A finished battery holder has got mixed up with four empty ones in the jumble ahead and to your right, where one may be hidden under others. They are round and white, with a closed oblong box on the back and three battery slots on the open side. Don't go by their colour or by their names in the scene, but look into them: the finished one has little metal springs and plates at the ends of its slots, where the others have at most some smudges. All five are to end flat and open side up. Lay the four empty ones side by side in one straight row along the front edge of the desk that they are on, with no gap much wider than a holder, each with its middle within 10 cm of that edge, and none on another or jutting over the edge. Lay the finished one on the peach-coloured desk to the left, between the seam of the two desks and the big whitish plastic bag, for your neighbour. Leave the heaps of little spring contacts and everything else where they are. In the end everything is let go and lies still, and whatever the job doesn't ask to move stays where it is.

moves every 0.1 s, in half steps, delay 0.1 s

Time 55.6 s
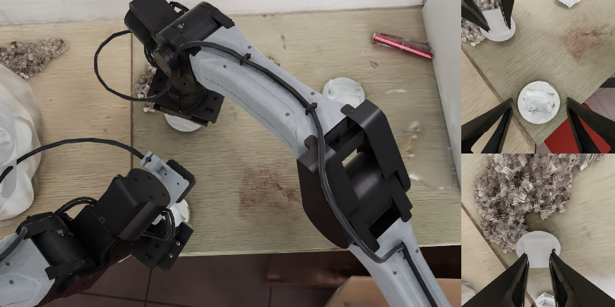C569 R483709345490599509595512472034 L479706307535582546580500440081

R510488492496498494490 L490494490492500508500
R512488495496498494490 L494502492492500506500
R512488495496498494490 L500496498494500504500
R516494493494498494490 L504492500
R519498489494498492490 L504492502
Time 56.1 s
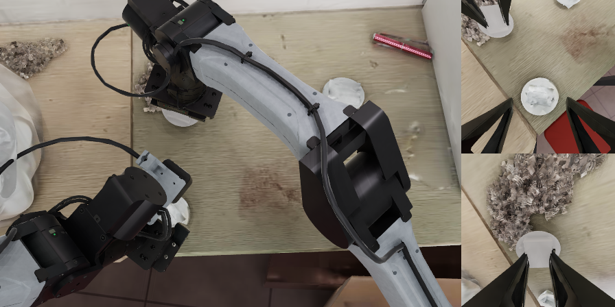C569 R483707346489599511595513472034 L477704305533584544580500440081

R517500489494498494490 L506492502
R517500489494498494490 L504494502
R516500491494498494490 L506494502
R517500489494498492490 L506492502
R517500489494498492490 L506492502
R517500489494498494490 L506492502
R516500491494498494490 L506492502
R512478493498498496490 L506492502
R508456494502496498490 L504496502
